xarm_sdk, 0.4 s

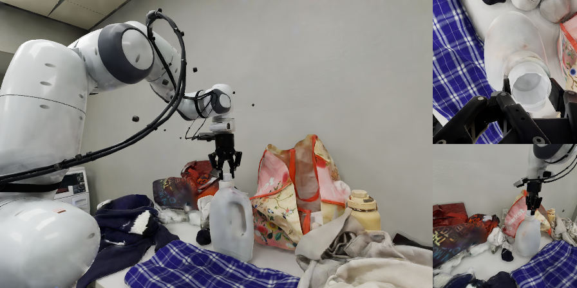R 615 63 293, -4 -2 -100, 90 -43 -3, 46. Camera -80 -424 445, 80 60 -3, 60 -80 -6
arm.set_servo_cartesian([614.8, 62.9, 293.3, -178.2, 2.1, 64.6])
arm.set_gripper_position(444)

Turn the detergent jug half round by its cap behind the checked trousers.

arm.set_servo_cartesian([620.9, 69.3, 289.3, -180.1, 0.0, 62.8])
arm.set_gripper_position(56)
